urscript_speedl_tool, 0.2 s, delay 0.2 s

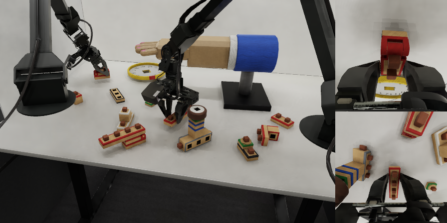R 19 435 692, 0 100 -1, -79 1 61, 31. L -261 430 1043, 46 87 16, -39 3 92, 31. Camera 476, 0 52 86, 100 0 0

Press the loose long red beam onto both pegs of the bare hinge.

speedl(in_tool([-0.094, -0.071, -0.102, 0.02, -0.01, 0.18]), a=5) # right
rq_move(255) # right
speedl(in_tool([-0.050, -0.227, -0.004, 0.00, 0.00, 0.00]), a=5) # left
rq_move(255) # left
